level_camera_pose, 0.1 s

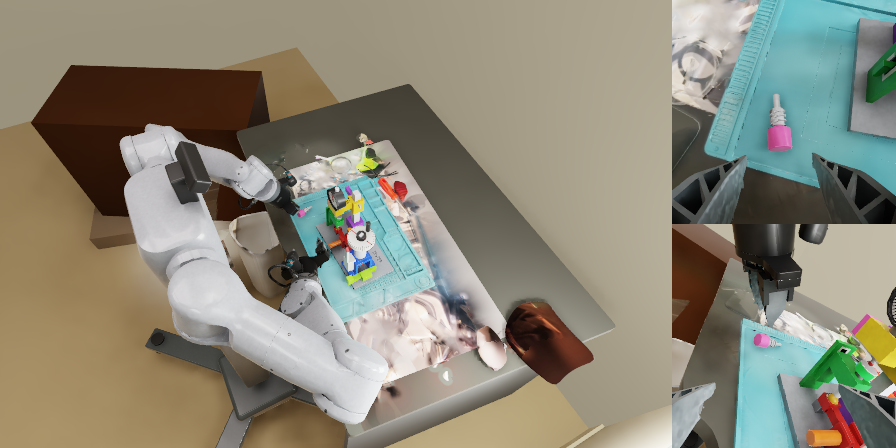R -88 1016 637, -3 31 95, 86 -48 19, 81. L -138 1052 801, 35 89 30, 64 1 -77, 44. Camera 1118, 0 82 57, 100 0 0
R478754409497531595586452519081 L465763450535589530564501423044

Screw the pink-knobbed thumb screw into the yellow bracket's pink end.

R478754409497532595586452519083 L466764450534589530566501425042
